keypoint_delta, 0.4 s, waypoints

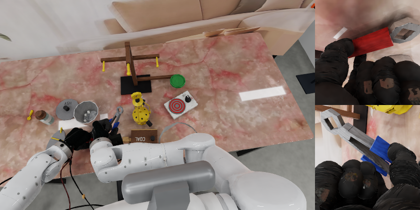R -204 796 259, 37 83 42, 74 1 -67, 33, tips 8 -123 200, 6 -171 199, 8 -122 130, 21 -121 123, 31 -118 111. L -320 898 215, 49 87 -3, 4 2 100, 17, tips -2 126 186, -6 161 189, -1 122 125, 9 123 120, 18 125 100. Camera 914, 0 91 41, 100 0 0

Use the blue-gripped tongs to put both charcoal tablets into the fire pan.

R600452449439492517454493563l500500500 L500500500499500484501500517t499500500r500500500l500500500
